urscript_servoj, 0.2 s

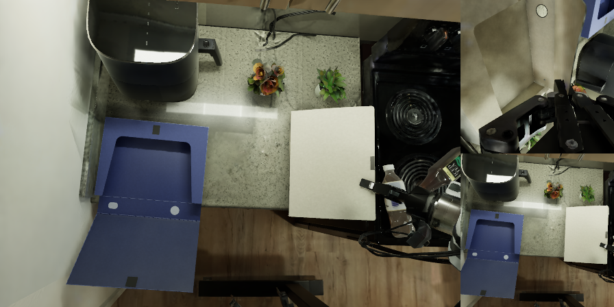R joints -21 10 -10 -126 62 115 -53, 542 -116 201, 38 67 -64, 10 65 75, 4. Camera 492 315 1050, 15 -8 -99, 0 -100 8
servoj([-0.3690, 0.1701, -0.1679, -2.2062, 1.0873, 2.0089, -0.9258])
rq_move(244)

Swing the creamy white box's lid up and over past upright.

servoj([-0.3848, 0.2288, -0.1780, -2.1128, 1.0604, 1.9711, -0.9205])
rq_move(254)
